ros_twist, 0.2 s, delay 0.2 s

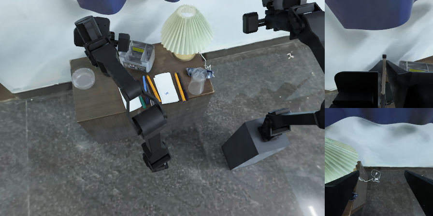R 353 -232 284, 77 -2 -64, 0 -100 2, 86. L 475 314 219, 86 -12 -50, -25 -95 -19, 5. Camera -165 266 900, 39 -11 -91, -26 -97 1

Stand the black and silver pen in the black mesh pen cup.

right_twist: {linear: {x: 0.000, y: 0.000, z: 0.000}, angular: {x: 0.00, y: 0.00, z: 0.00}}
right_gripper: {position: 0.086}
left_twist: {linear: {x: 0.036, y: -0.018, z: 0.000}, angular: {x: 0.03, y: -0.51, z: 0.01}}
left_gripper: {position: 0.003}
